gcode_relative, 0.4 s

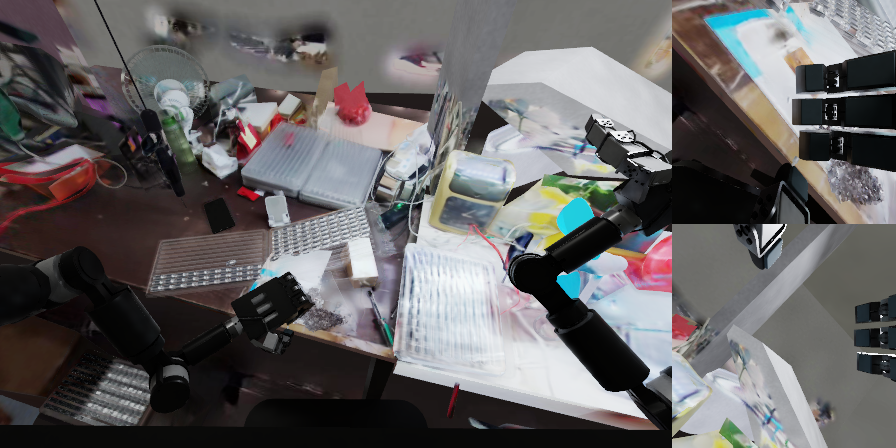R 526 -475 530, 97 20 -13, -21 98 -5, 114, tips -112 -40 144, -161 -173 131, -136 -195 131, -110 -214 123. L 411 116 -2, 15 3 -99, 95 -29 14, 12, tips -110 72 125, -90 88 113, -65 104 118, -44 124 111. Base. Camera 42 1 805, 67 0 -74, 1 -100 0

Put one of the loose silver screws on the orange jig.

T2 G91 G1 X-1.3 Y-3.0 Z3.6 A-0.3 B0.3 C-0.2 S11.0
